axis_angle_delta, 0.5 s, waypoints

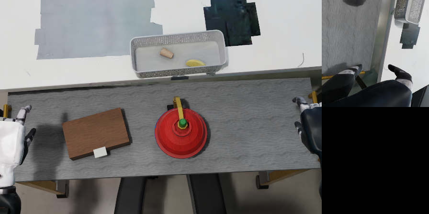R 401 -292 142, 55 12 -82, 80 18 57, 48, tips -3 84 170, -4 153 178, -13 98 123, -34 102 116, -48 104 110. L 396 304 140, 57 -13 -81, 79 -16 58, 62, tips 1 108 135, 1 194 135, 10 127 91, 27 127 89, 49 130 87. Camera 172 20 1004, 28 -1 -96, -4 -100 0

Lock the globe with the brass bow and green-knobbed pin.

done
